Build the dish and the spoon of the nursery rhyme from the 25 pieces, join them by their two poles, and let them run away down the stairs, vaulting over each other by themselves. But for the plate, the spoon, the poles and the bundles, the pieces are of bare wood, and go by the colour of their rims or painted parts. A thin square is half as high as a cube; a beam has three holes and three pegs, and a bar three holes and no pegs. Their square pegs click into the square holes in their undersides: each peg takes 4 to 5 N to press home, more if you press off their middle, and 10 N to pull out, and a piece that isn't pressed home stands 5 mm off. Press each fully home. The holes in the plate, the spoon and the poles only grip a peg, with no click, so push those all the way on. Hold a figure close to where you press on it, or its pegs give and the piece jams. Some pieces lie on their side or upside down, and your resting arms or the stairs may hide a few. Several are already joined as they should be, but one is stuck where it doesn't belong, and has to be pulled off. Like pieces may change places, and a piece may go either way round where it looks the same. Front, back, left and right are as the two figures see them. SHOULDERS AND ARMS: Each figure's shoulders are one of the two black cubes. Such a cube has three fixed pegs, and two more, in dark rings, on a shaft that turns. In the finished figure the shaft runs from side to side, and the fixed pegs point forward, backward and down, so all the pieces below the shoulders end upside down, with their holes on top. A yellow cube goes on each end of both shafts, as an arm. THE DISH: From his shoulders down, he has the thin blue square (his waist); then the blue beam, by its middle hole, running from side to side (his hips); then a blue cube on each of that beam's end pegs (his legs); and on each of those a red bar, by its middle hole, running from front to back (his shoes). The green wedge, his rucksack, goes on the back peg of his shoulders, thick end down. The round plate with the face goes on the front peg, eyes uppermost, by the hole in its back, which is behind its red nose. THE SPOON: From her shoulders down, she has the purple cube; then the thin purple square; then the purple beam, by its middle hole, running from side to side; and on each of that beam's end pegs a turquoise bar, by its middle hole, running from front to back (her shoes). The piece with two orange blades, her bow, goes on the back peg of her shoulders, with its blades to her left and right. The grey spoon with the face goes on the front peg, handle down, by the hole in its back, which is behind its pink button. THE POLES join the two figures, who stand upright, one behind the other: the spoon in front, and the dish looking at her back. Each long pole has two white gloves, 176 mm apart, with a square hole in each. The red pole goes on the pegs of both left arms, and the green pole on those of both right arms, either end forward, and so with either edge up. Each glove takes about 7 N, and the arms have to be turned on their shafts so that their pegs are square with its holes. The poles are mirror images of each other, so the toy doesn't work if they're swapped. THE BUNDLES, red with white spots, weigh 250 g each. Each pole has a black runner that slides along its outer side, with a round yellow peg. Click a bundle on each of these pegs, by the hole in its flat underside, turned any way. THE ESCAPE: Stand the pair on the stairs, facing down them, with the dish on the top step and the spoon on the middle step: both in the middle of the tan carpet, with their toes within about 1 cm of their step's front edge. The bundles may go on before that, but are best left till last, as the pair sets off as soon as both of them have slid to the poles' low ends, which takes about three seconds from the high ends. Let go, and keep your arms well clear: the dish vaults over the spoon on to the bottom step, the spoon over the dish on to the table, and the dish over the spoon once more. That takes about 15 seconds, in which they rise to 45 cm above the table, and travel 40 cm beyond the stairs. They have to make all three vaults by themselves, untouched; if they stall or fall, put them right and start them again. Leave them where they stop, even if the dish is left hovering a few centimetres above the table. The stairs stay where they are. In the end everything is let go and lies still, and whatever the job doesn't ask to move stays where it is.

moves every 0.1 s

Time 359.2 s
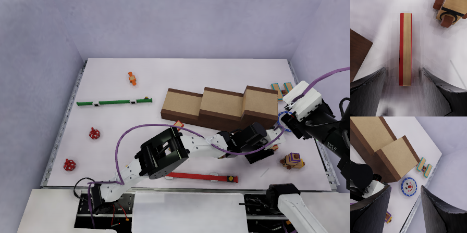C559 R577622330473543586568445548045 L584705330580558517521500402055

L494513494499500505500
L494513494499500505500
L494513494499500505500
L493513494499500505500
L494513494498500505500
L494512494499500505500
L494512494499500505500
L493512494499500505500
L493512494499500505500
L493512495499500505500
L493512495499500505500
L493512495499500505500
L493512495499500505500
L493512495499500505500
L493512495499500505500
L493512495499500505500
L493513495498500505500
L492514495498500505500
L492514495498500505500
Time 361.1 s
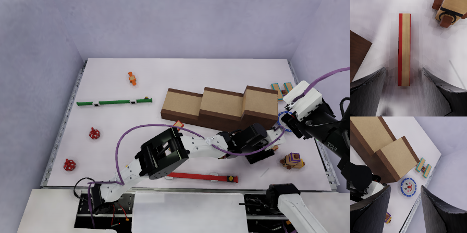C559 R577621330473542587568445548045 L584705330580558518521501402055

L492515494498500506500
L491515494498500506500
L491515494498500506500
L492515494497501505500
L492515494497501505500
L491515494497501505500
L491515494497501505500
L492514494497501505500
L492515494497501505500
L492515494497501505500
L492515494497501505500
L492515494497501505500
L492515494497501505500
L492514494497501505500
L492514494498501505500
L492514495498500505500
L493513495498501505500
L493513495498500505500
L493513495498501505500
L493513495498501505500
L493513495498501505500
L493513495498501505500
L493513495498500505500
L493513495498500504500
